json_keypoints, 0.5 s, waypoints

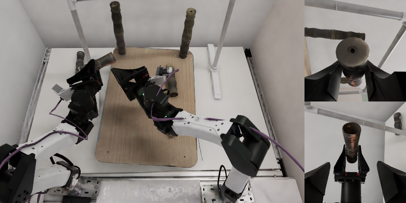R 331 128 306, 84 54 2, 13 -17 -98, 84. L 375 235 298, 96 29 6, -11 16 98, 37. Camera -141 -3 961, 50 1 -87, 5 -100 1
{"right": {"points": [230.3, 63.2, 303.9, 324.1, 137.2, 357.3, 338.0, 119.7, 255.4]}, "left": {"points": [259.9, 200.6, 291.8, 371.5, 240.0, 326.3, 377.6, 230.6, 270.5]}}

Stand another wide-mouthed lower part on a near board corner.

{"right": {"points": [305.2, 117.8, 313.1, 397.8, 194.4, 365.1, 410.2, 177.5, 262.6]}, "left": {"points": [259.8, 200.6, 291.8, 373.5, 237.0, 308.3, 375.6, 233.7, 288.7]}}
